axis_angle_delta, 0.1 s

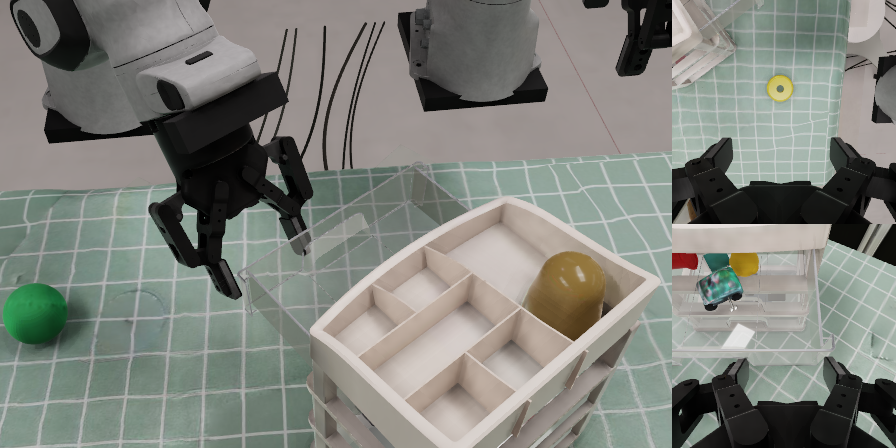R 418 -66 155, 48 31 -82, 54 -84 0, 66. L 321 248 300, -5 3 -100, -100 3 5, 85. Camera 843 -58 689, -65 8 -75, 13 99 0

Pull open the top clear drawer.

right position: -1.6 -1.0 -0.1; rotation: -0.56 0.80 -0.21 0.3; gripper: 5.1
